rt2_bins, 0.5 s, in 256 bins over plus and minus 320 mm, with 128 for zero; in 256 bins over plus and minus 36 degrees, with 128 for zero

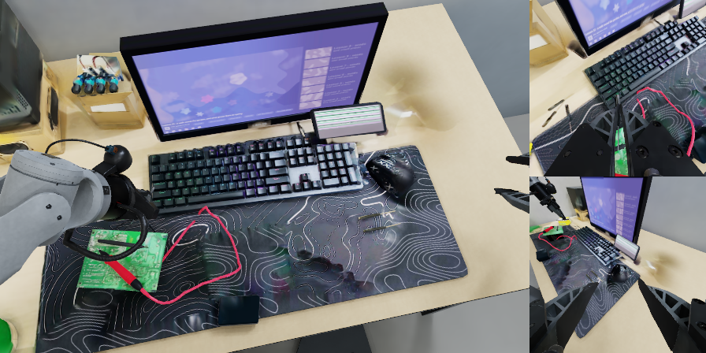R 307 -472 196, 58 58 -57, 71 -70 0, 69. L 420 132 124, 32 -29 -90, -58 -82 6, 6. Camera 101 -23 806, 42 -8 -90, -19 -98 0

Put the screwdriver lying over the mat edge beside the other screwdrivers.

0 128 128 128 128 128 128 37 112 75 128 130 125 75 255
